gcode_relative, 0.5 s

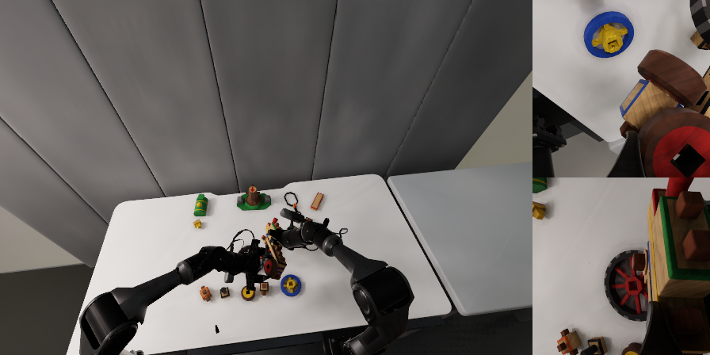R 347 -105 159, 36 43 -82, -18 -84 -52, 31. L 238 -63 203, 11 -65 -75, 94 -19 30, 51. Camera -75 -47 1007, 65 -4 -76, -9 -100 -3

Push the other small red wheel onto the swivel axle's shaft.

T1 G91 G1 X-1.1 Y2.0 Z0.8 A0.1 B0.2 C0.0 S0.0
T2 G91 G1 X-0.3 Y0.3 Z0.1 A0.0 B0.0 C0.0 S10.9
